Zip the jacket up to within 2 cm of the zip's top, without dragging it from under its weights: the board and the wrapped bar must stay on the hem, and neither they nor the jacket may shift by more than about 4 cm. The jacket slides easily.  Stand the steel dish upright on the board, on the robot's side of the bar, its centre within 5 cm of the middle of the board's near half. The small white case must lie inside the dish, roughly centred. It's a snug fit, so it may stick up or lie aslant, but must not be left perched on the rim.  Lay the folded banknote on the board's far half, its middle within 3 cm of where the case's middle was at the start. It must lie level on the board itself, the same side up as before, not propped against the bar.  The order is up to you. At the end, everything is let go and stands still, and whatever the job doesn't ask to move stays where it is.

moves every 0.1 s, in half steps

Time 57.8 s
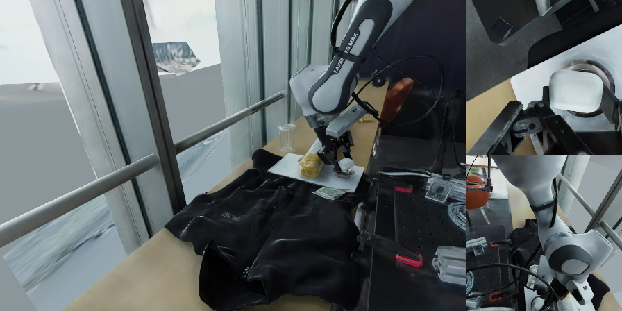C525 R588598422545589491420535451056e605451362

R497502497
hold
hold
R500500497499500501514
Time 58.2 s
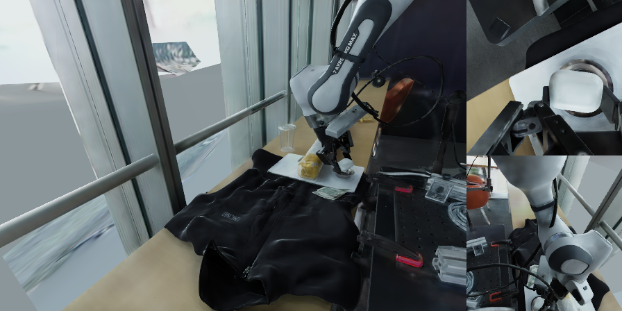C525 R587599422544589491419535452056e605451362

R501500499499500501513
R501498499497498500513
R501498499497498500506
hold
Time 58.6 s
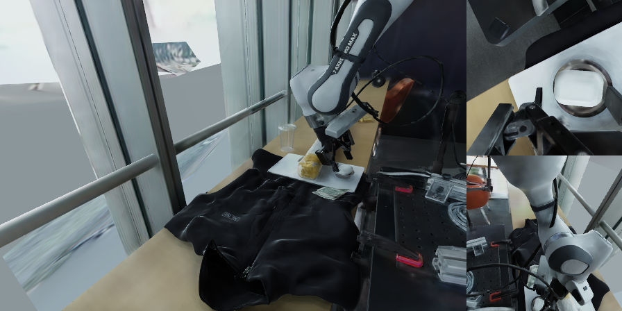C525 R587599422544589491419535452069e605451362

hold
hold
hold
hold
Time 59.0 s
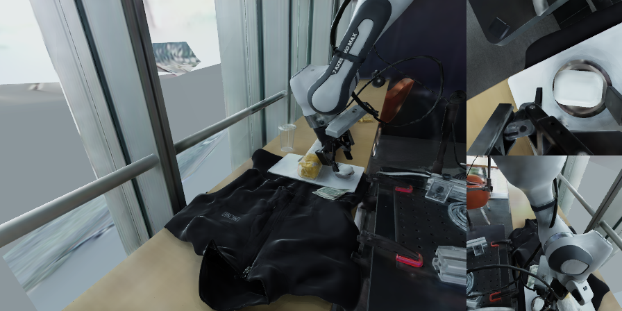C525 R587599422544589490420534451069e605451362

hold
hold
R495468493501508501500
R489438488503516503500
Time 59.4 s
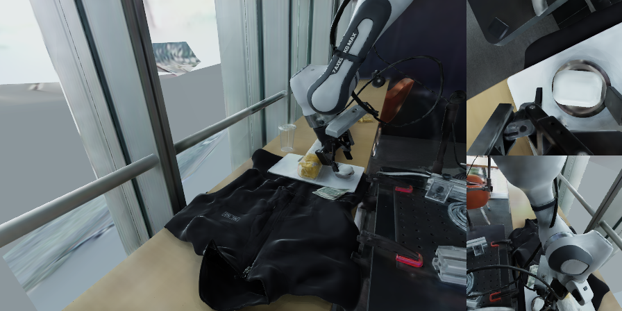C525 R587598421543590490419533452069e605451362

R486430482506530502500
R483430477510542504500
R481442470512552505500
R484456461512556505500
